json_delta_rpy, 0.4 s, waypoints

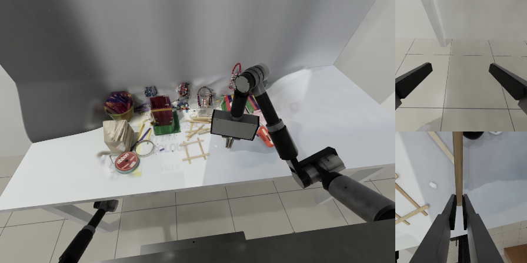R 517 -177 46, 0 0 -100, -33 -94 0, 7. L 654 411 -385, 75 0 -66, 1 -100 1, 82. Base. Head -7 50. Camera 143 -9 611, 63 -7 -77, -12 -99 0

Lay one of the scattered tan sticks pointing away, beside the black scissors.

{"right": {"position": {"x": -12.1, "y": -12.8, "z": -3.0}, "rotation": {"roll": 0.1, "pitch": 0.0, "yaw": 6.1}, "grip": 0.00}, "left": {"position": {"x": -0.1, "y": 0.1, "z": -0.1}, "rotation": {"roll": 0.0, "pitch": 0.1, "yaw": 0.1}}, "base": {"forward": -0.1, "left": -0.2, "turn_left": 0.0}}
